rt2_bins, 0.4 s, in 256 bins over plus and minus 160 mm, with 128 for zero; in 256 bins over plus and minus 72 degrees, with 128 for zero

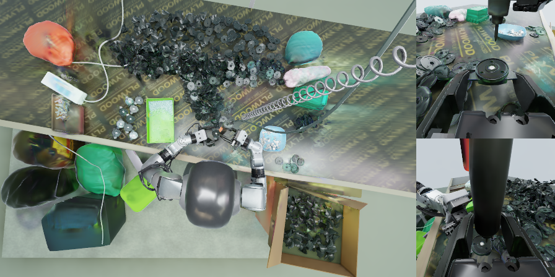R 233 -27 155, 37 93 -4, 93 -37 -9, 35. L 221 0 66, 33 -90 -27, -94 -35 1, 60. Camera 144 27 851, 6 1 -100, 11 -99 0

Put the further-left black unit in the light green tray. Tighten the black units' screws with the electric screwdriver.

0 128 129 126 128 128 128 255 128 128 128 128 128 128 195
